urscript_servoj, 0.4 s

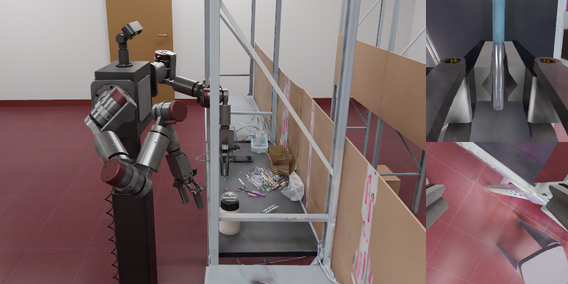R joints 135 -27 -88 -123 84 130 12, 313 -471 136, 30 -1 -95, 63 -75 21, 82. L joints 5 103 -6 -49 -83 80 7, 381 8 55, 2 -15 -99, -99 -10 0, 9. Camera 519 -1775 855, -10 93 -34, 99 11 0
servoj([2.3579, -0.4734, -1.5309, -2.1511, 1.4588, 2.2734, 0.2070]) # right
rq_move(1) # right
servoj([0.0928, 1.7931, -0.1102, -0.8635, -1.4478, 1.3897, 0.1168]) # left
rq_move(228) # left

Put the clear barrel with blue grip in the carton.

servoj([0.0950, 1.6260, -0.4027, -0.7772, -1.2568, 1.4062, 0.3993]) # left
rq_move(255) # left
